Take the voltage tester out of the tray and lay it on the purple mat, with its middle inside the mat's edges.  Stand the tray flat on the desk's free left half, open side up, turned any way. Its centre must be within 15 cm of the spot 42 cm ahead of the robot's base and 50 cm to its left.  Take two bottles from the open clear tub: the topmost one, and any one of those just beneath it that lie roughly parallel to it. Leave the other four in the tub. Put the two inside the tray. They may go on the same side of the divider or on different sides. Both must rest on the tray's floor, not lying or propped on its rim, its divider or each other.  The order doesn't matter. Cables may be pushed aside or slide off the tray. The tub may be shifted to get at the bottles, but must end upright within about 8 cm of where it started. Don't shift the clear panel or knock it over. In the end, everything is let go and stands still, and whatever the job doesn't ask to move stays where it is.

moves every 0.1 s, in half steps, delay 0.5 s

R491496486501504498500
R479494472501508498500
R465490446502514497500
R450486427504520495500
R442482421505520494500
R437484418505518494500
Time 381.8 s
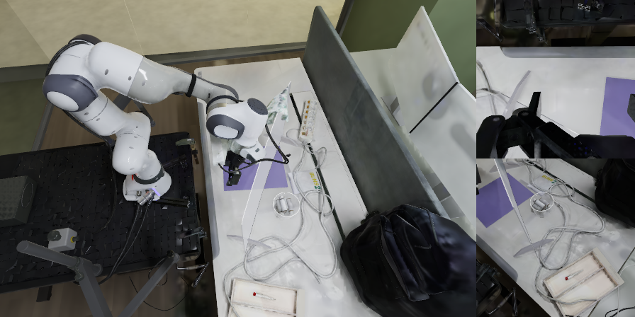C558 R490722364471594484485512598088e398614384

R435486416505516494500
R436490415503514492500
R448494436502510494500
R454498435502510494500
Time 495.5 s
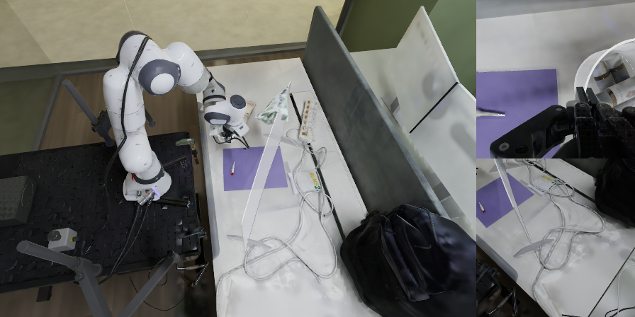C558 R486776451482597518500481598005e434622404

R520356477494504498496
R524340475493504500496
R532324474496504499496
R530362477494504498496
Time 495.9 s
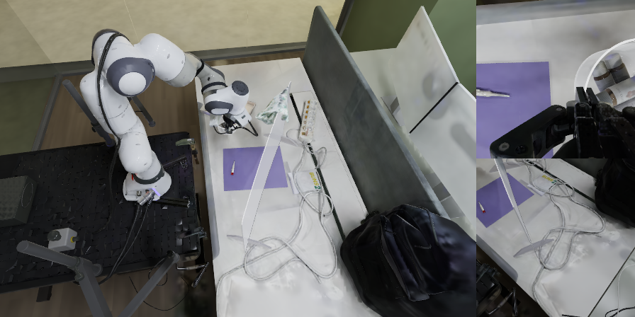C558 R487755450482596519499480598005e419616397

R529362474494506498496
R532360467493506500496
R537344460493506500496
R548330453491508498496
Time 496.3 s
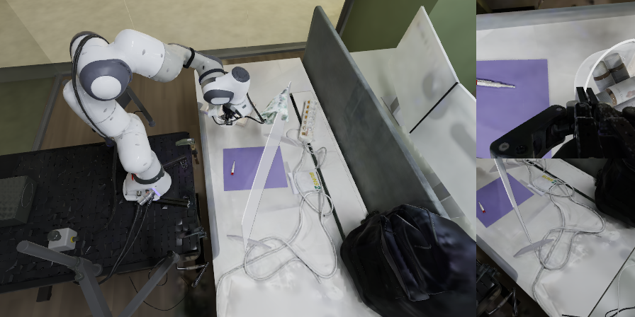C558 R488737448481596519498480598005e406614391

R542368461491508498496
R542370457491508498496
R547370450490508500496
R557356438490510500496
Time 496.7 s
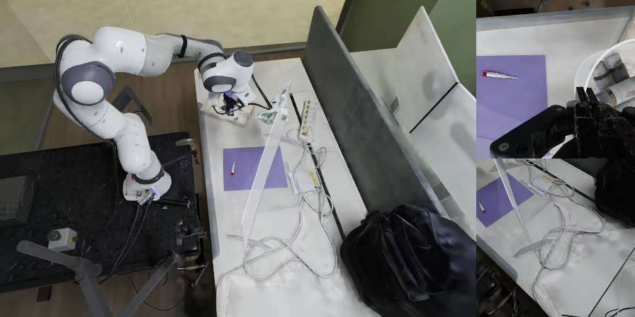C558 R490718446481596520498479598005e398614387

R571348426490512500496
R560384440491510498496
R565390436492510501496
R574396428490510503496
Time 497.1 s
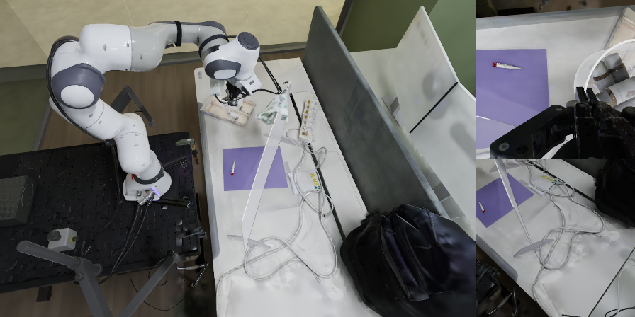C558 R494700441482596521498479598005e395614386

R588388413490510503496
R602388397490510503496
R584418418492506501496
R588424413490506503496
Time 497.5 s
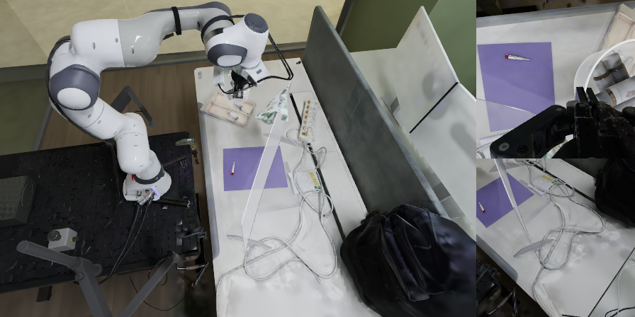C558 R499682433484596521501478598005e396614385

R584442418490506503496
R586448412490506503496
R587454408490506503496
R569466424490506503496
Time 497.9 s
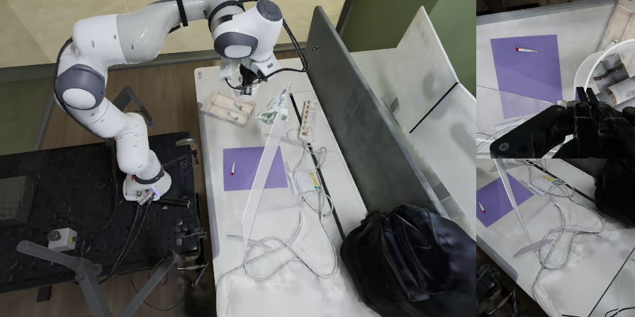C558 R508668423484596522505478597005e402613386

R568476423490506503496
R569484422490504503496
R573486412490504503496
R562488424490504503496
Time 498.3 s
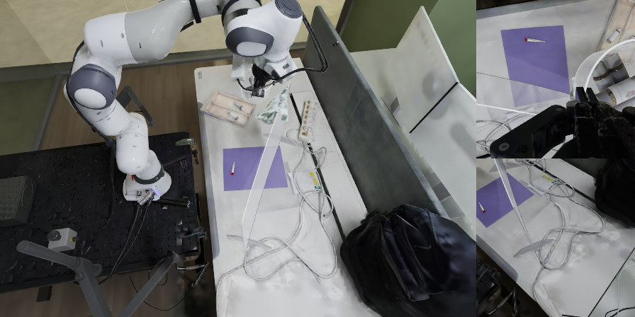C558 R517661413485596523507478597005e411614386

R563498420490504503496
R563506420490504503496
R568512413492504501496
R556510425493504502496
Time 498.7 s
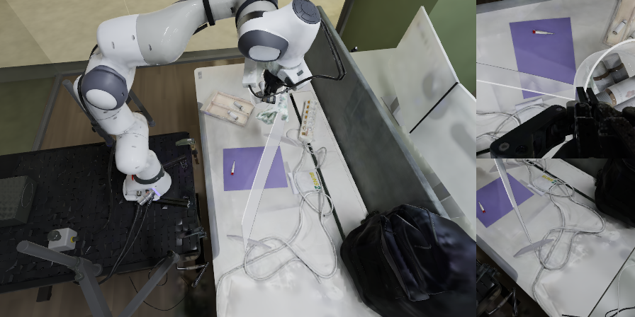C558 R525659404485596523508478597005e419615386

R556518425493504502496
R556524425493502502496
R560530420493502502496
R553524432493502502496
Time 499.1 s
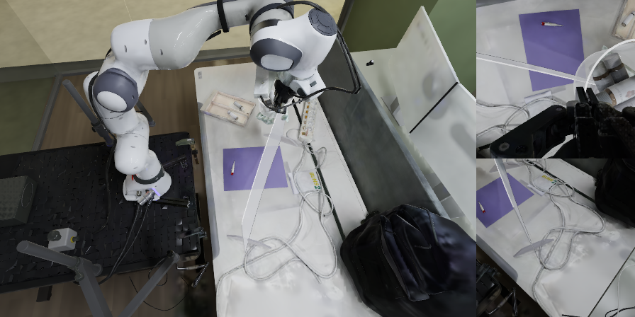C558 R532660394485596522509479597005e427617386

R554530431494504501496
R556536432
R560544427
R552536437
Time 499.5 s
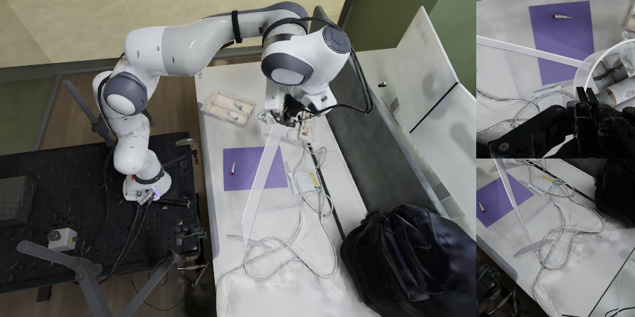C558 R538664385485597521509480598005e434619385

R551544438
R552550441
R552558437
R545546446
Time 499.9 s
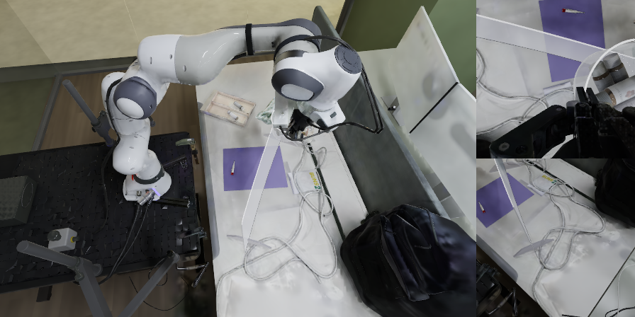C558 R544670376484597520510481598005e440622384

R544554448
R541560448
R542570447
R534558455
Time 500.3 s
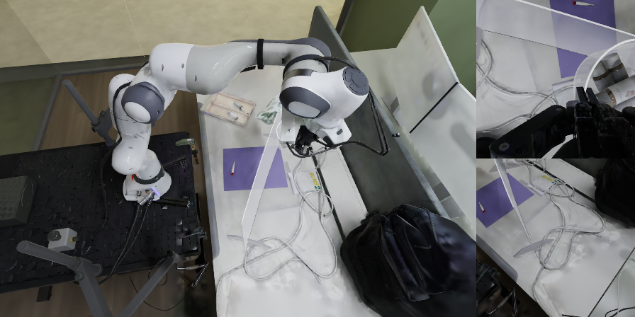C558 R548678369484597519510482598005e445625382

R530566457
R524572461
R523582460
R518566466
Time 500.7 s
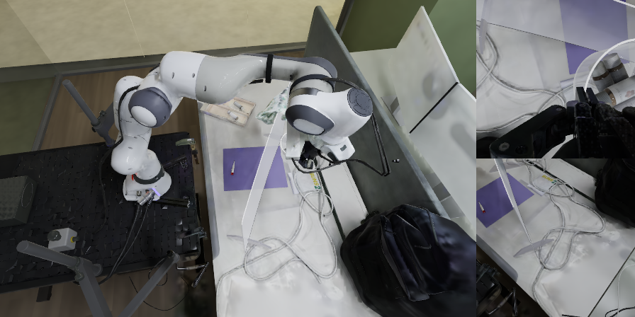C558 R553687362484597519510482598005e449628380

R515572466
R514576468
R514586468
R510570473
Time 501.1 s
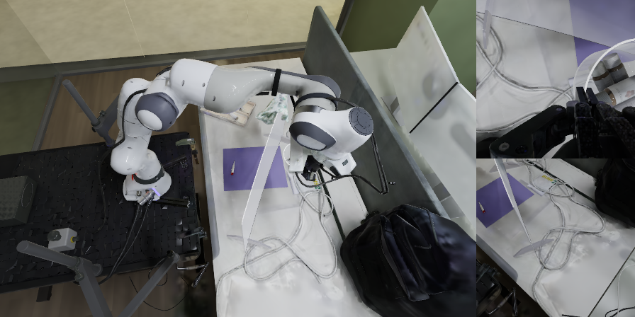C558 R556697357484597519510483598005e453630379

R508574476
R507578478
R507586478
R504570481
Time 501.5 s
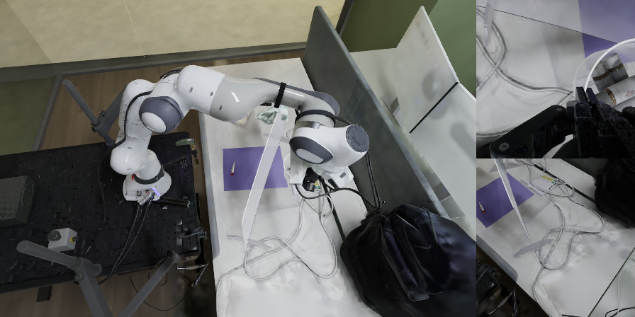C558 R557709354484597519510483598005e455632379

R503576480
R503578482
R502588481
R502572484
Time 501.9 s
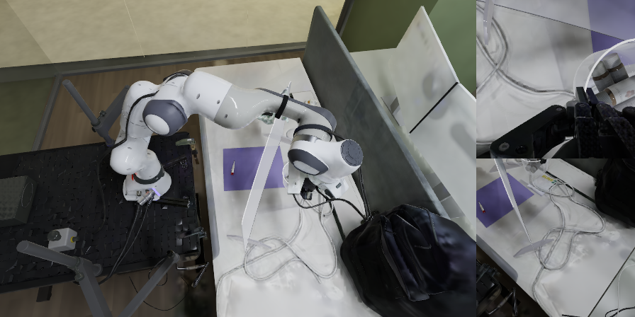C558 R558720351484597519510483598005e457634378

R502576484
R505578484
R505588484
R505572486
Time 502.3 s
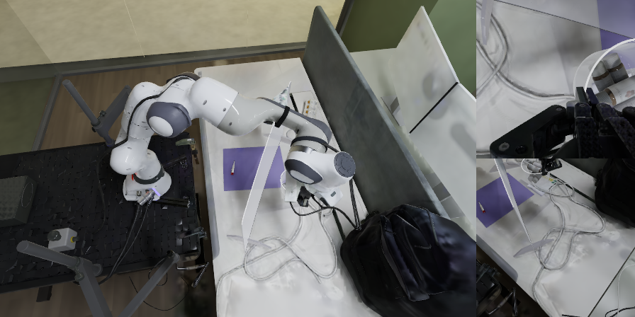C558 R557732350484597519510483598005e459636378

R505578486
R505580486
R505588486
R507572488
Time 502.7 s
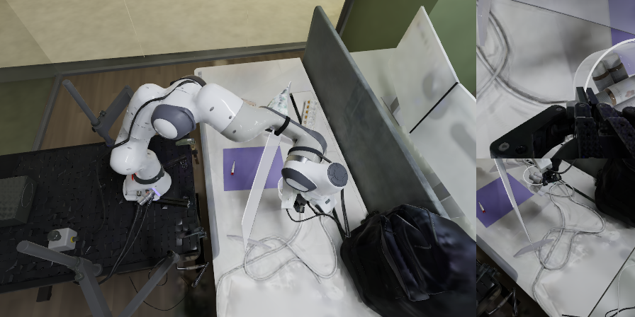C558 R556744348484597518510483598005e461638378

R507578490
R509578492
R509578492
R510560493
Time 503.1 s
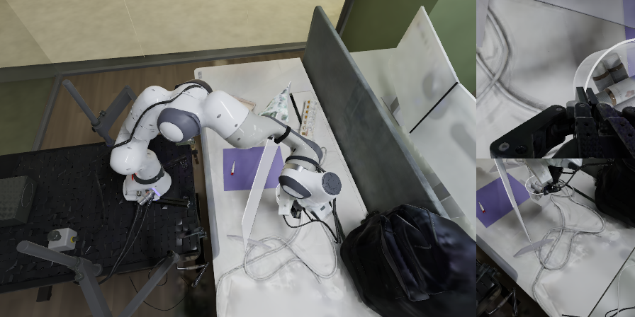C558 R555756347484597518511484598005e465642377

R511552496
R512544497
R514540498
R514536498
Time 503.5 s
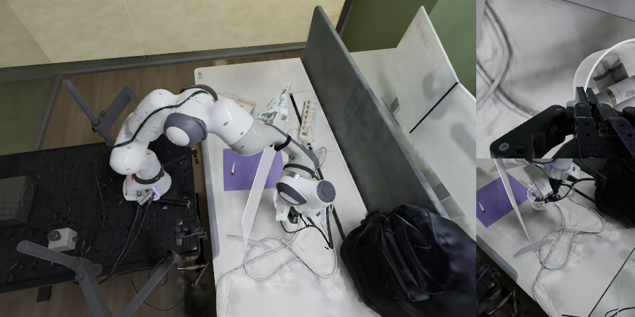C558 R554767346484597518511484598005e468646377

R514532498
R514528498
R516526499
R516524499
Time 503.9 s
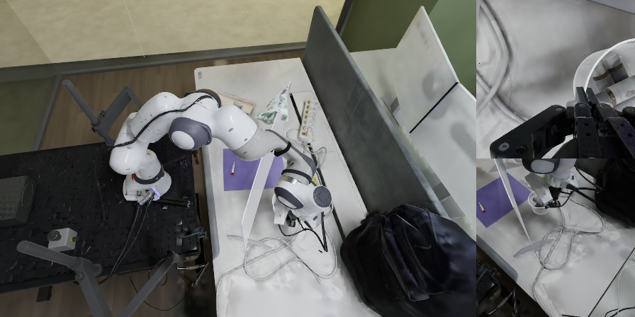C558 R554775345483597517511484598005e470649376

R516524499
R517522498
R517516498
R518514499
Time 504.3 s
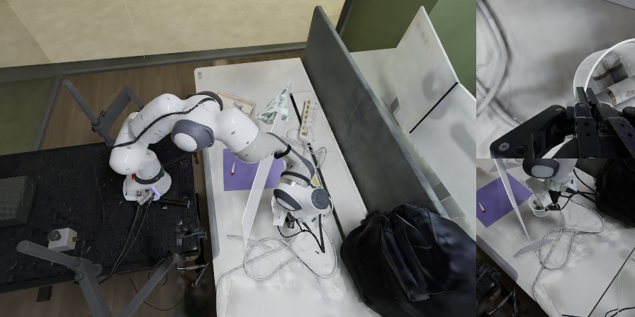C558 R553779345483597517511484598005e472651376

R518514499
R518514499
R518514499
R514514498
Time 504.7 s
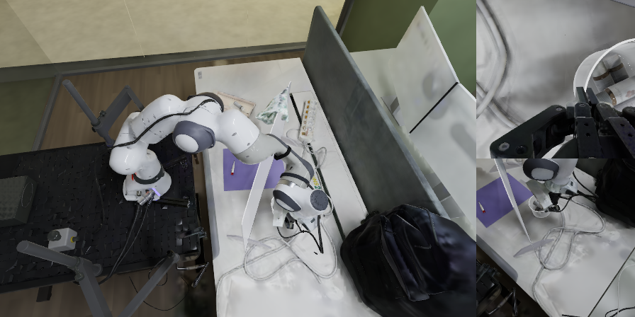C558 R553781345484597517511484598005e472652375

R511512496
R507508498
R504506498
R500506500
R500506500
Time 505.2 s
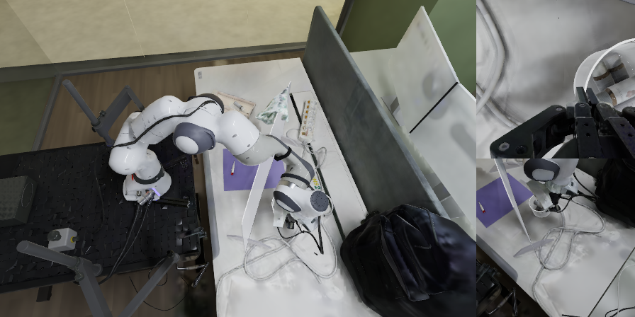C558 R554782345484597519511483598005e472653375

R497506500
R497506500
R497506500499500502522
R497506500499500502522
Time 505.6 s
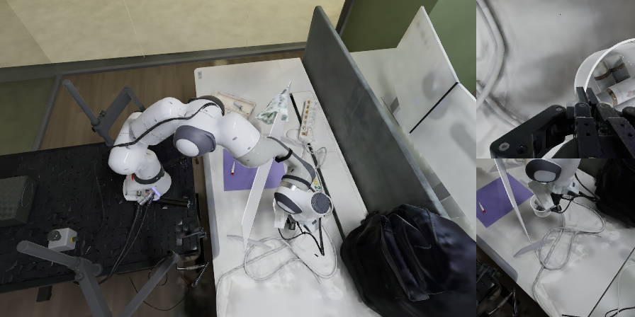C558 R556782345485597520511482598005e473654373

R497504500499500502521
R496502499499500502517
R498480499499500502508
R498458499
R498424499
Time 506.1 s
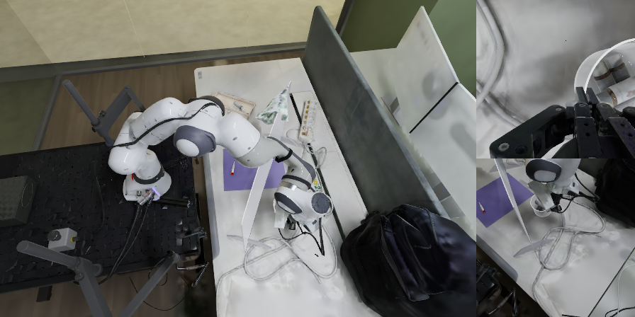C558 R556782345485597520511482598008e473654373

R493396500
R484390501
R480396500
R476426499498502506500
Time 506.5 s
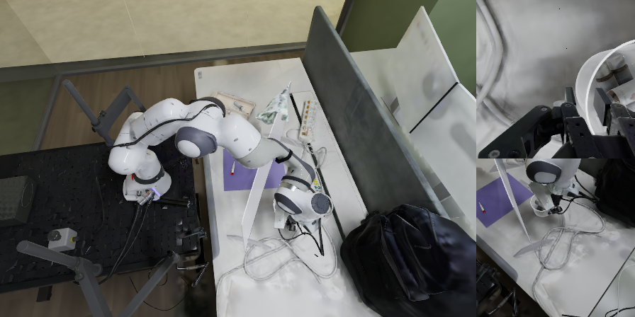C558 R556784345485597519511482598027e473655373

R473456500497502508500
R471476498497502508500
R471484498497502508500
R471484498497502508500
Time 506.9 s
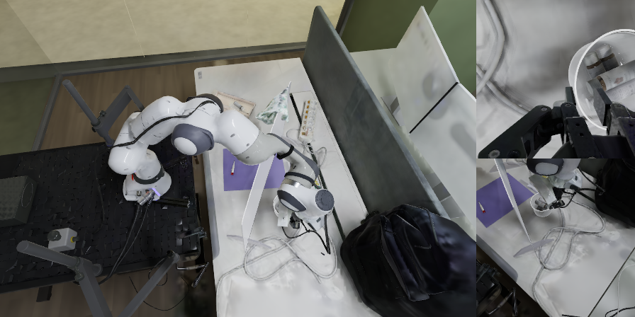C558 R559774345487597520510481598027e471651373

R471486498497500508500
R474484501498500506500
R480486503
R489488504
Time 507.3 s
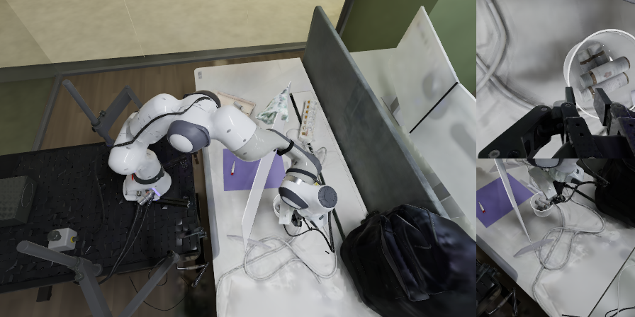C558 R559769345487597520510481598027e470649374

R494492505
R498498503
hold
R501504498
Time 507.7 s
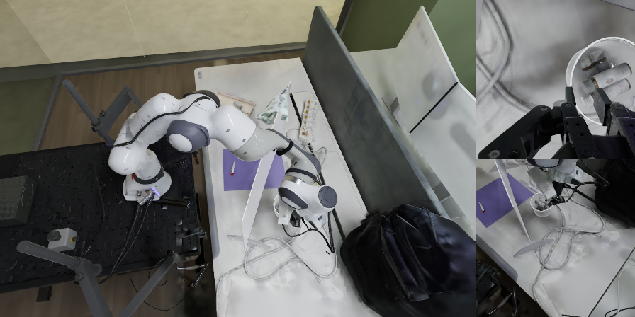C558 R557768344485597519511482598027e469648374

R502504497
R505502496
R505502496
R507502498
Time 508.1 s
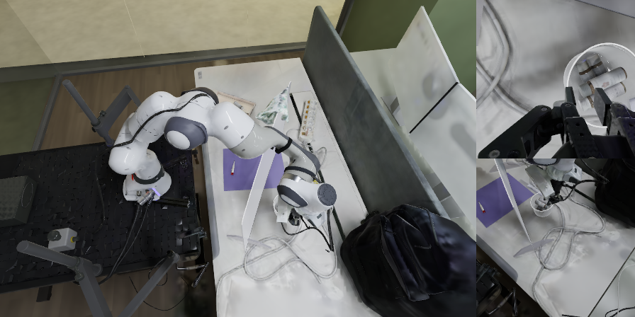C558 R555766345484597519511482598027e468646375

R507502498
R507502498
R507502498
R507502498
R507502498
R506502499
R506502499
R504504498
R504504498
R503504500
R503504500
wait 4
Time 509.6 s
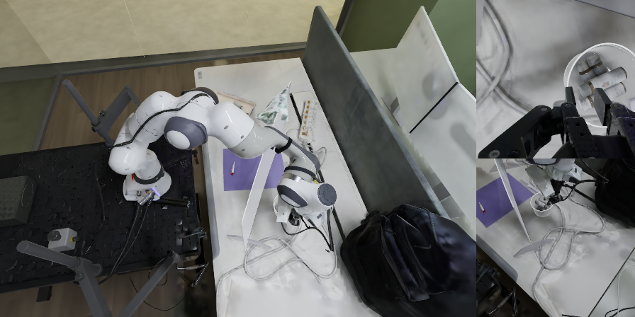C558 R556766345484597519511482598027e468646375

hold
hold
hold
hold
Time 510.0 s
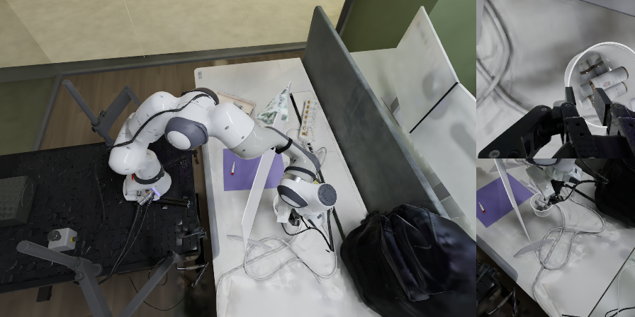C558 R556767345484597519511483598027e468647375

hold
hold
hold
hold
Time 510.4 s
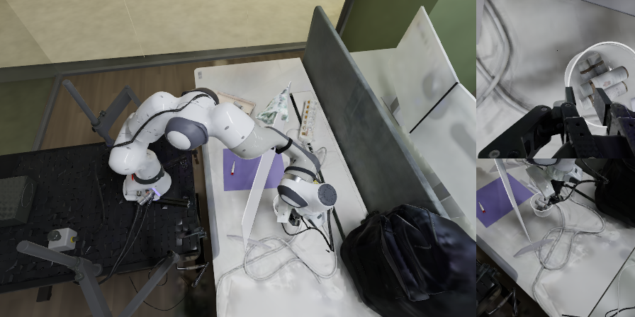C558 R556767345484597519511483598027e468647375

hold
hold
hold
hold
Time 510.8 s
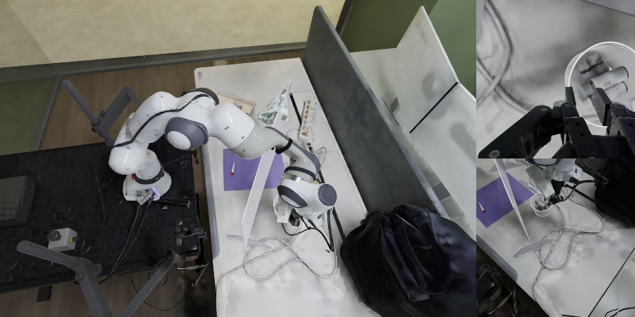C558 R556767345484597519511483598027e468647375

done
